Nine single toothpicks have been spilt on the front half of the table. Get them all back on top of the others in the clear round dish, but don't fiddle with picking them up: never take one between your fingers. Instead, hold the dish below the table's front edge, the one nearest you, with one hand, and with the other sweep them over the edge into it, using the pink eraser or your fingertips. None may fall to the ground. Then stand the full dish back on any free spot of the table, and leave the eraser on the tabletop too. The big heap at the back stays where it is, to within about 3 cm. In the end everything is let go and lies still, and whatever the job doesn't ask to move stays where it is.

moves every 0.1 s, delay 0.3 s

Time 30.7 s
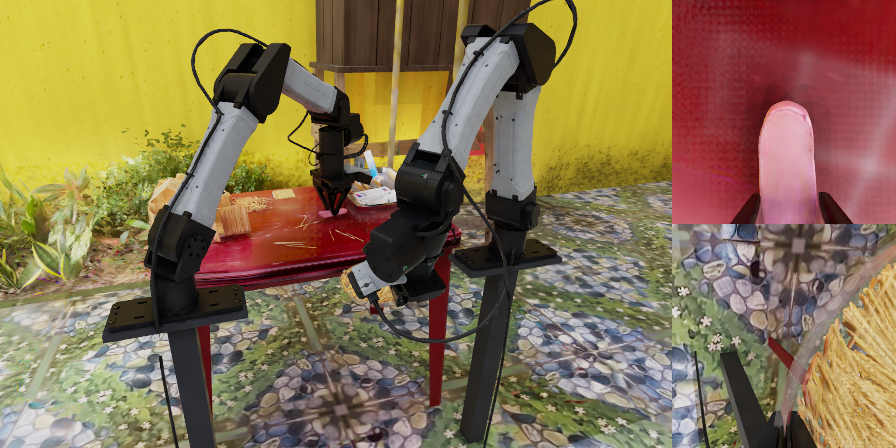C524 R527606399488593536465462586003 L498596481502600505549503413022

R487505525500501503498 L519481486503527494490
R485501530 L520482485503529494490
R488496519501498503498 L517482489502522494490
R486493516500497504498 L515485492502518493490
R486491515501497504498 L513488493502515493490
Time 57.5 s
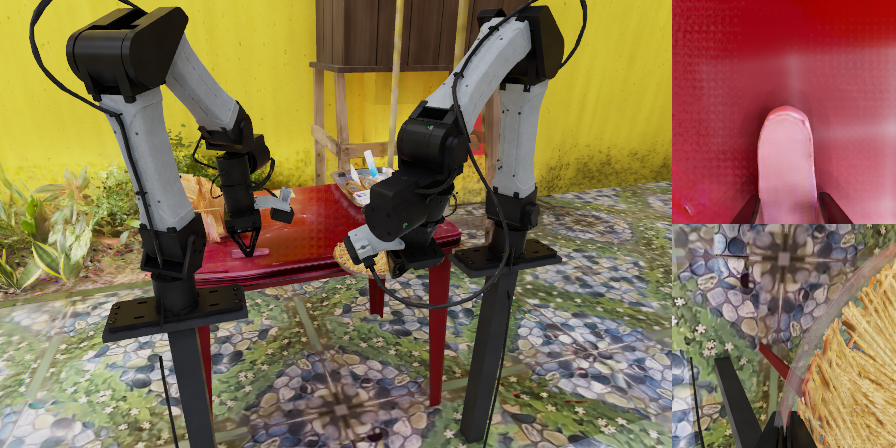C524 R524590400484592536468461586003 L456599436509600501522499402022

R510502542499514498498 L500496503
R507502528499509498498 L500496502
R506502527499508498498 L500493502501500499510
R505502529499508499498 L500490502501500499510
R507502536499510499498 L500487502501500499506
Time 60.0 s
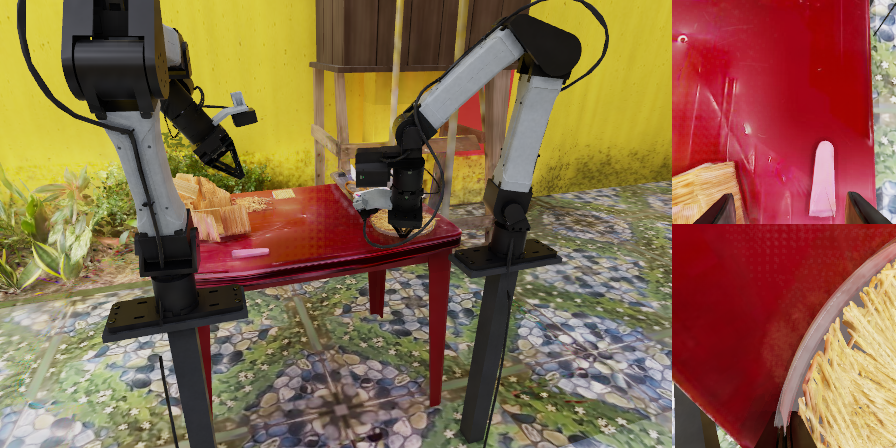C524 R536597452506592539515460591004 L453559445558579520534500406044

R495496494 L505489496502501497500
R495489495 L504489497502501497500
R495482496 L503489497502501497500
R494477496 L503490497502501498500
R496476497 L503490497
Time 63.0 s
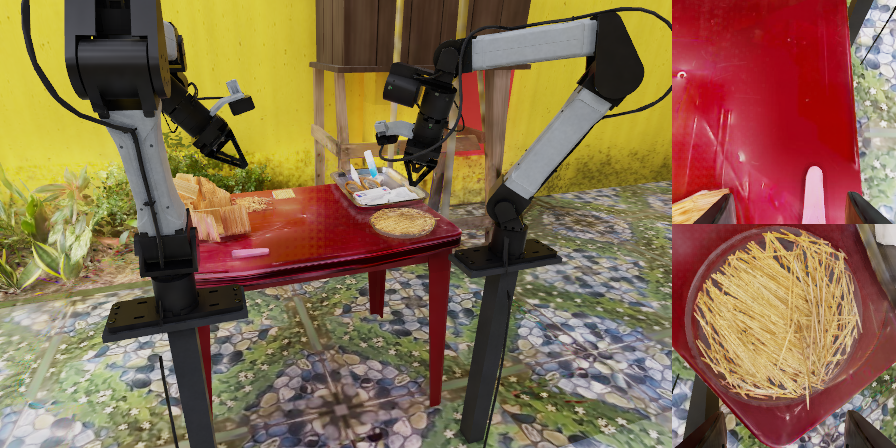C524 R542567461488594532527472592049 L456555444565574519531498405044

R489496498498499504500 L500497499
R489495498498499504500 L500497500
R489495499498499504500 L500497500
R489495499498499504500
R488495499498499504500
R488495499498499505500
R488495499498499505500
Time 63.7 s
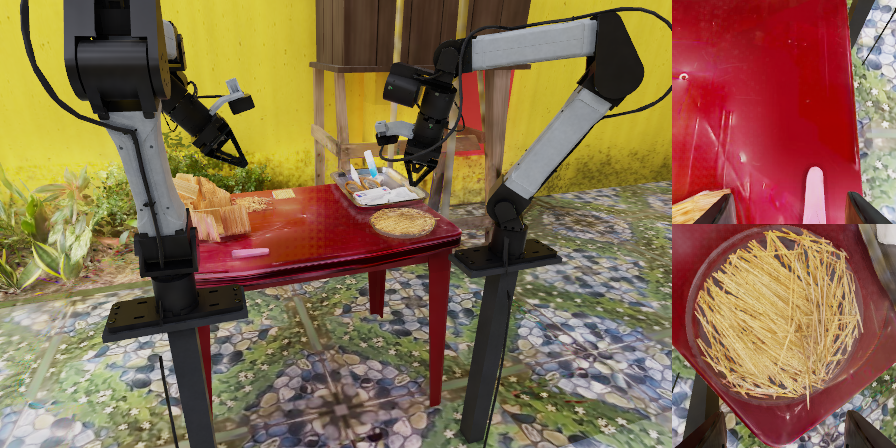C524 R542567461488594532527472592049 L456554444565574520531499405044

R488495498498499504500
R488496498498499504500
R488496498498499504500
R489496499498499504500
R489496499498499504500
R489496499498499504500
R489496499498499504500
R489496499498499504500
R489496499498499504500
R489496499498499504500
R489497499498499504500
R490497499498499504500
R490497499498499503500
R490497499498499503500
R490497500499499503500
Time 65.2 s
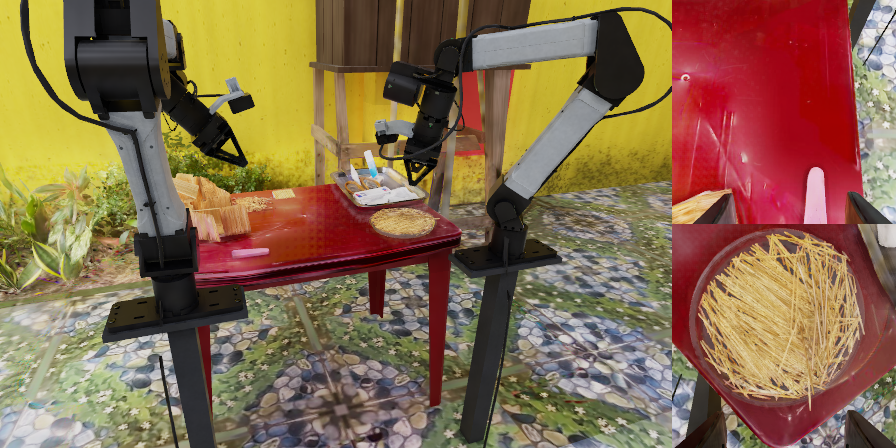C524 R541566460487594531527473592049 L456554444565574521531499405044

R490497500499499503500
R491497499499499503500
R491498500498499503500
R491498500498500503500
R491497500499499503500
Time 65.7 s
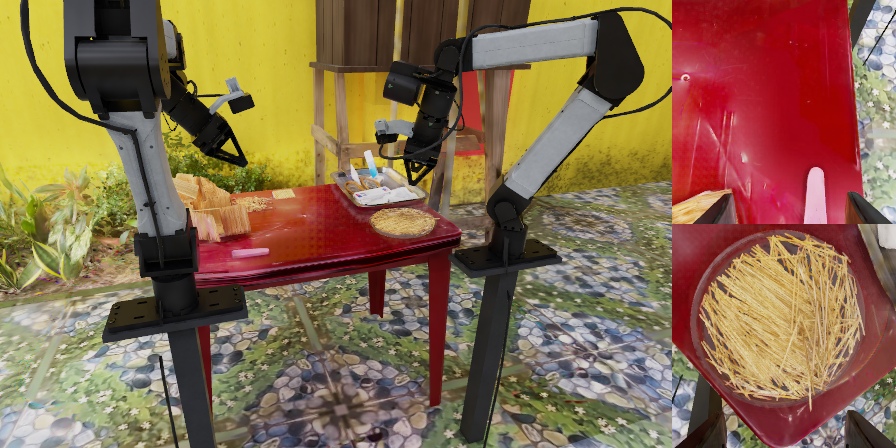C524 R541566460487594531527473593049 L456554444565574521531499405044

R490497499499499503500
R490497499499499503500
R491498500499500503500
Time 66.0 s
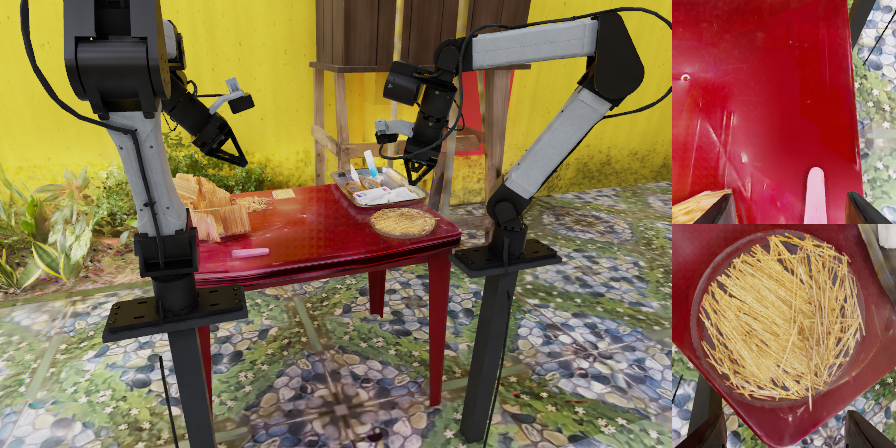C524 R541566460487594531527473593049 L456554444565574521531499405044

done
